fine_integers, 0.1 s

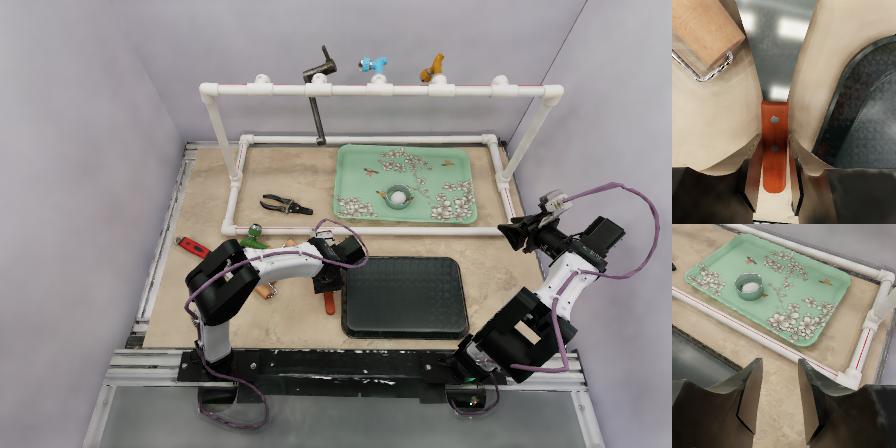R 304 -414 215, 84 48 -25, 50 -86 0, 34. L 215 39 18, 32 8 -94, 20 -98 -1, 23. Camera -164 -8 998, 51 2 -86, 1 -100 -2
30366,-41383,21455,-21872,-5904,-16871,3430,21504,3891,1819,-30370,-2963,-5159,2337

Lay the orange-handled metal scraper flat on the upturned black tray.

30373,-41387,21445,-21898,-5877,-16841,3354,21463,3814,4477,-30355,-2812,-5116,1027
